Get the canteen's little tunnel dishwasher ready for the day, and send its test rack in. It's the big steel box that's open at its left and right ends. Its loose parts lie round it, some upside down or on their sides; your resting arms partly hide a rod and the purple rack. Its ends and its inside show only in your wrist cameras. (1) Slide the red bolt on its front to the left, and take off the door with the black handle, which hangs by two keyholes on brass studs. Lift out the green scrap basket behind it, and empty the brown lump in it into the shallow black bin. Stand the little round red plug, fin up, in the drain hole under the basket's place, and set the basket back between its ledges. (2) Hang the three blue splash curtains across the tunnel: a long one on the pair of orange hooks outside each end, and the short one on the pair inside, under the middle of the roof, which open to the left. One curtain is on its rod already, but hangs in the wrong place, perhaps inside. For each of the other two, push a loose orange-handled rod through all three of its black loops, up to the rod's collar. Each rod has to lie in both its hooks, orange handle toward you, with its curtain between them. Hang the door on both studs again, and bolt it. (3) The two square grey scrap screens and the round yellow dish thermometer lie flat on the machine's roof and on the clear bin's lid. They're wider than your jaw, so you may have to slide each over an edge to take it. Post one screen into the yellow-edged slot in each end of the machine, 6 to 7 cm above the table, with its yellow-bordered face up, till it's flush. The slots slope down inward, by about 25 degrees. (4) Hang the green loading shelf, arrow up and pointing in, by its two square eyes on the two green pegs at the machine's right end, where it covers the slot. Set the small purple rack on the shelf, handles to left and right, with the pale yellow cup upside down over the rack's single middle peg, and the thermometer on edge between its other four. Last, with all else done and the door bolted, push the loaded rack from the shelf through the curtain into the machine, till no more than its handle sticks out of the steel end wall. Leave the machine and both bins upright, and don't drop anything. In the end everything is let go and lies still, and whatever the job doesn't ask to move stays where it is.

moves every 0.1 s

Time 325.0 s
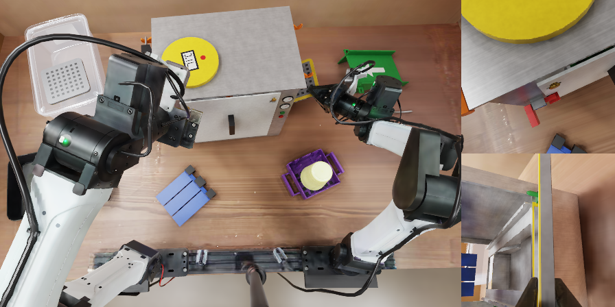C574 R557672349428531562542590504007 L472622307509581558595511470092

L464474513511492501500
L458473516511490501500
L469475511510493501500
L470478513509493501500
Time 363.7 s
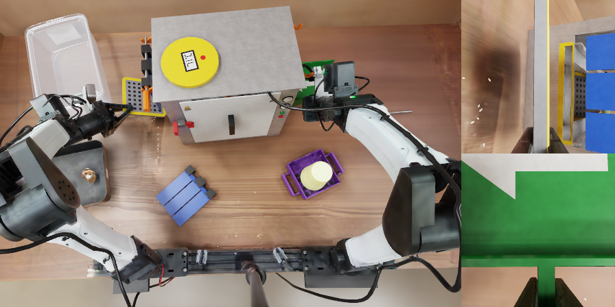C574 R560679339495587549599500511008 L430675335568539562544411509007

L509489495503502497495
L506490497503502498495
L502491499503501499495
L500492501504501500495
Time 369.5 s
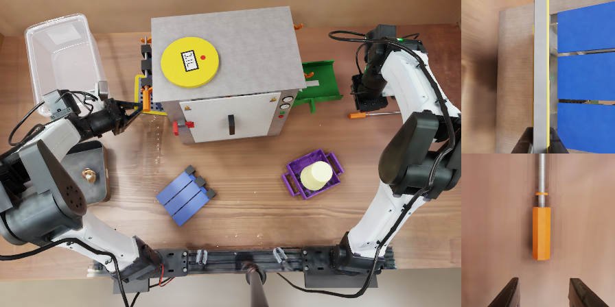C574 R597679339525597503511500401028 L439671335573537558542409505007

hold
L501499500
L502497500
L502496500
L503496500
L504496500
L505496500
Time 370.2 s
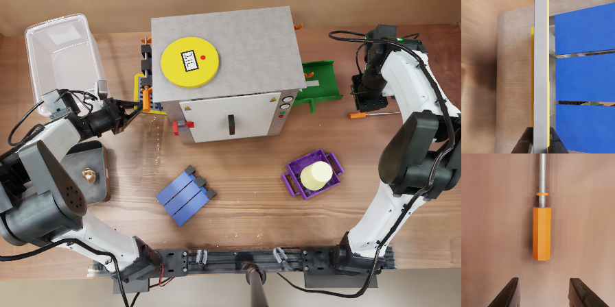C574 R597679339525597503512500401028 L439671335572537559543410504007

L508499499
L511502498
L513505496497500498495
L514506494496500497495
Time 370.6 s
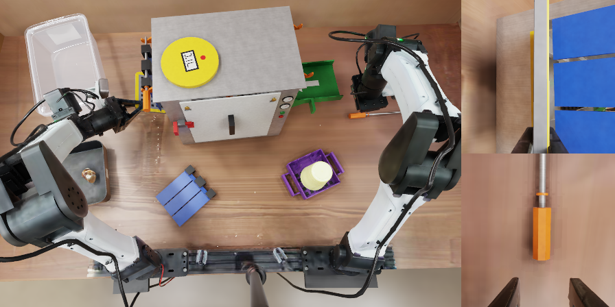C574 R597679339525597503512500401028 L440671336571537559544410502007

L512504494496500497495
L511504494496500497495
L511504495496501497495
L510503495496501497495
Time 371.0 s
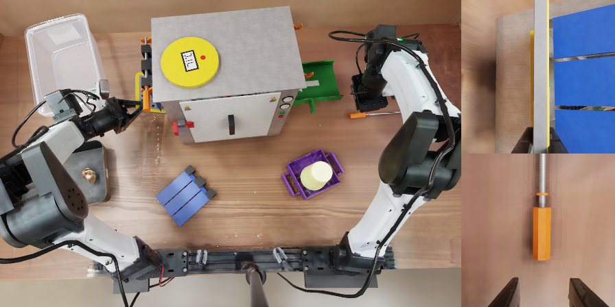C574 R597679339525597503512500401028 L440671336571537560544410503007

L510503495497501498495
L510503495497501498495
L509503496497501498495
L505501498
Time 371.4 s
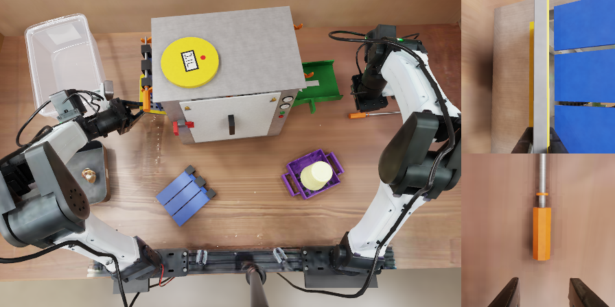C574 R597679339525597503512500401028 L443672335572537558543410505007

L500500498
L500500498
L500500498
L500500498
L501500498
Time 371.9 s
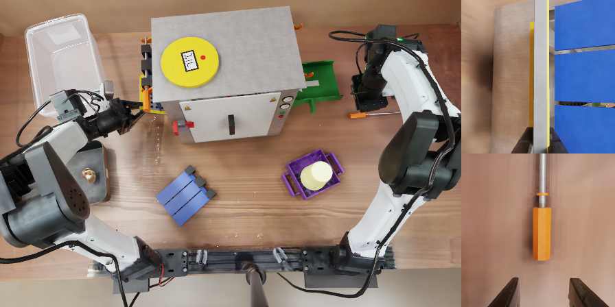C574 R597679339525597503512500401028 L443672335572537559543410505007

hold
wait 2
L502501500
L504502502
L507504504
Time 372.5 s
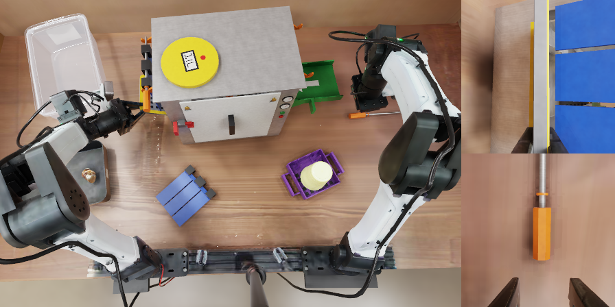C574 R597679339525597503512500401028 L443672335572537559543410505007

L511506505
L516508505
L520510506
L521511505
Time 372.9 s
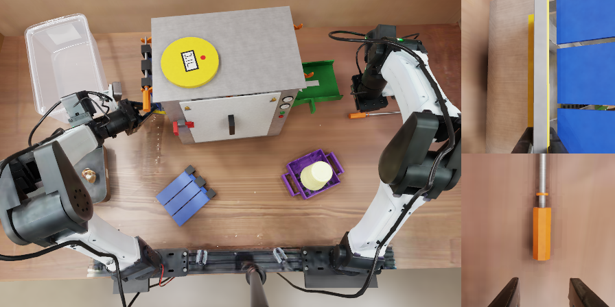C574 R597679339525597503512500401028 L448675336572537559543410504007

L519510505
L516509505
L511506504
L511506504
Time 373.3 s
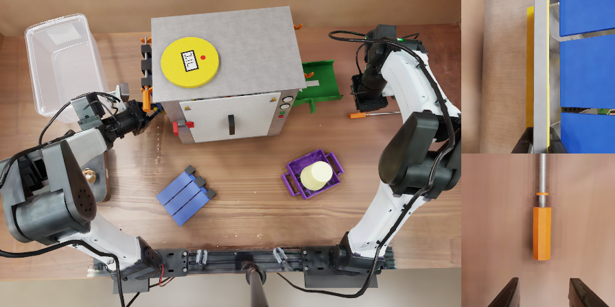C574 R597679339525597503512500401028 L451676337571537560543410505007

L512507504
L514508504
L515508504498502499495
L516509505498502499495
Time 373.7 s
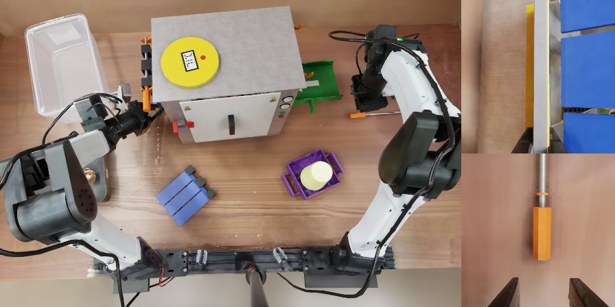C574 R597679339525597503512500401028 L453677337571537560543410505007

L516509505498502499495
L515509505498502499495
L514508505498503499495
L513507505498503499495
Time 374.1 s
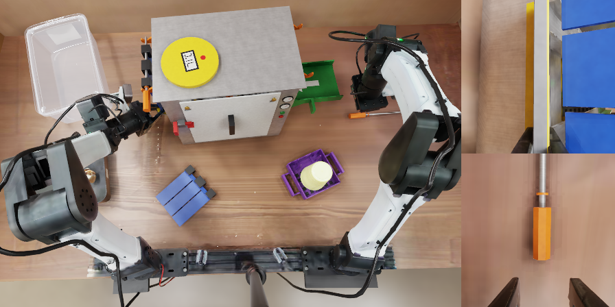C574 R597679339525597503512500401028 L453677337571537561543410505007

L513507505498503499495
L513507505498503499495
L513507505498503499495
L513507505498503499495
L513507505498503499495
L513507505498503499514
L513507505498503499511
L513507505498503499507
L502508506
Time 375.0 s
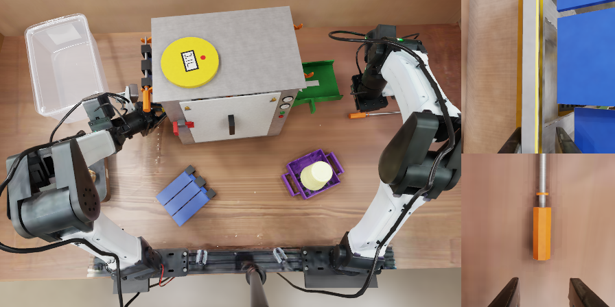C574 R597679339525597503512500401028 L457678336573537557541409505017

L499506506
L496502507
L490498504502497502500
L485496501502496503500
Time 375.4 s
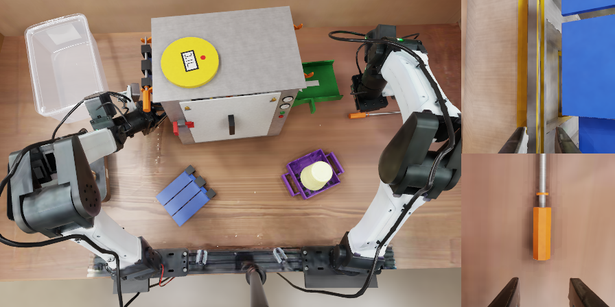C574 R597679339525597503512500401028 L458678337574536557541409505017

L479494494502496502500
L475490489502496502500
L473487486503497503500
L478484486505499504500
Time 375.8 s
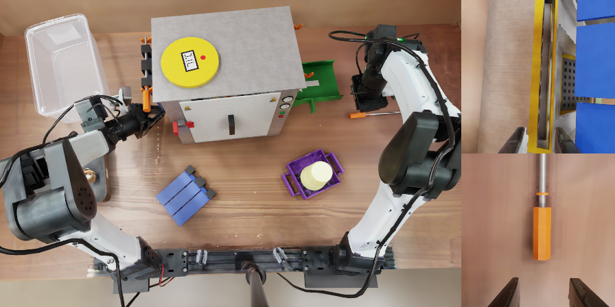C574 R597679339525597503512500401028 L452678334572537558540409509017

L482485487506500504500
L484486490506500504500
L486487492505500504500
L487487493505500504500
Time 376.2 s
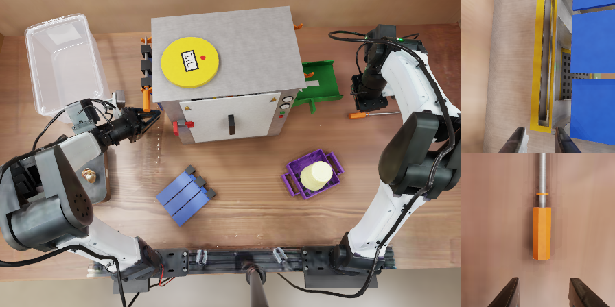C574 R597679339525597503512500401028 L449676331573537558540409509017

L486487495506499504500
L485485496507499504500
L486486495506499503500
L489487496505499503500
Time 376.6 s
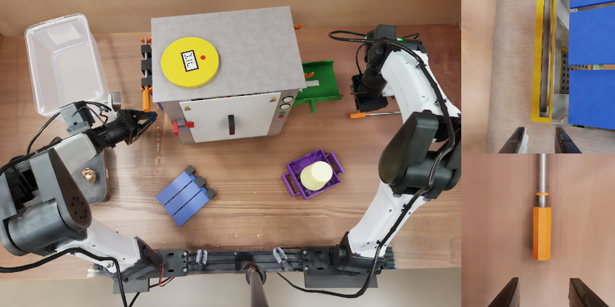C574 R597679339525597503512500401028 L447675329572537558540409508017

L491488499505499504500
L492489500505500504500
L492490500505499503500
L492490500505499503500
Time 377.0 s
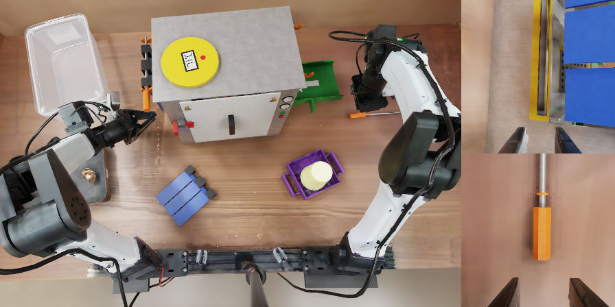C574 R597679339525597503512500401028 L447674329573536558540409507017

L492491499504499503500
L494493499503499503500
L497496499
hold
